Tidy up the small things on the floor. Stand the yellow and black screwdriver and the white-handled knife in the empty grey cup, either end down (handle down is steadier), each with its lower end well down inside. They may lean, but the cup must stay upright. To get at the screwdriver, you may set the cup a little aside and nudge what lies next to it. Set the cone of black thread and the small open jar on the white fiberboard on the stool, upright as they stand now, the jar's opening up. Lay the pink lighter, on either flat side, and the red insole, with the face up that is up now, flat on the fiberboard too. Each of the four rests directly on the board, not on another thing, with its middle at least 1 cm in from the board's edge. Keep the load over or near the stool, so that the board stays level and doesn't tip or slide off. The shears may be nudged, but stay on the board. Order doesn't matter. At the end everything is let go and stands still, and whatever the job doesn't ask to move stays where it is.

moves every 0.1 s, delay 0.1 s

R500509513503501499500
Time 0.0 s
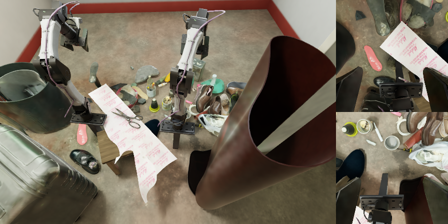C556 R533662449505587548599501488087 L373663467507588547599499487087

R501519525506502498500
R496539535504501498500
R492548540504501498500
R489553542502500498500
R489556544500500499500
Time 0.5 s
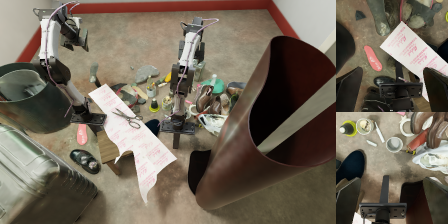C556 R530679456503590544600502490087 L373663467507588547599499487087

R489560547498500499500
R488566547496499499500
R486568544496499498500
R486567543497499498500
R486568541497499498500
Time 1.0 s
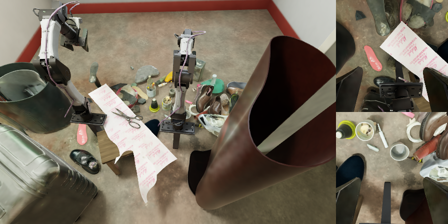C556 R523706470501594535600501495087 L373663467507588547599499487087

R487569540497500499500
R486570537498500499500
R486571535498500498500
R485570535499499498500
R484569536499499498500
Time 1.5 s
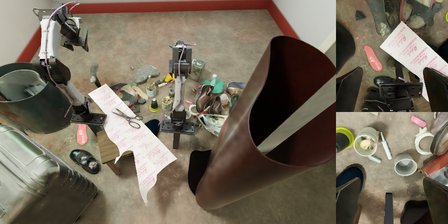C556 R517736482501597526600500499087 L373663467507588547599499487087

R484567539501499498500
R484564542503499498500
R486564539504499498500
R487567536503499498500
R491568530
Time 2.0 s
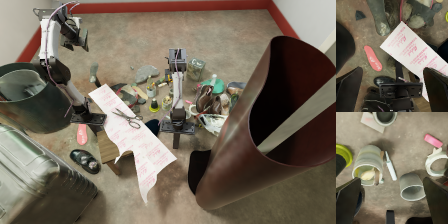C556 R511763491501598522600498502087 L373663467507588547599499487087

R494569527502500499500
R497557519501501499500
R499546515500501499500
R500524510
R500510509
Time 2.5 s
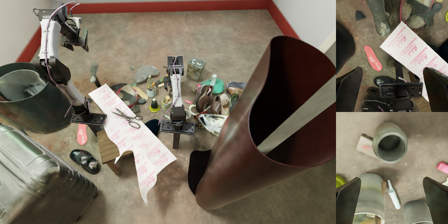C556 R508790497501598520600498504087 L373663467507588547599499487087

R500502506
R500501505
R500502504
R500502503
R500503502
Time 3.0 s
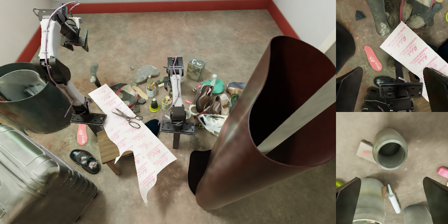C556 R508792499501598522600498504087 L373663467507588547599499487087

R500504498
R500505496
R499503496
R500501497
hold
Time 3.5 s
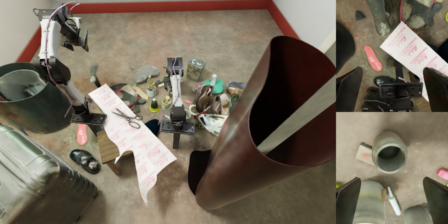C556 R508793500502598522600497503087 L373663467507588547599499487087

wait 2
R499505507502499508500
R498512515505499516500
R498519514504499515500
R502524511503500511500
R501524507502500506500
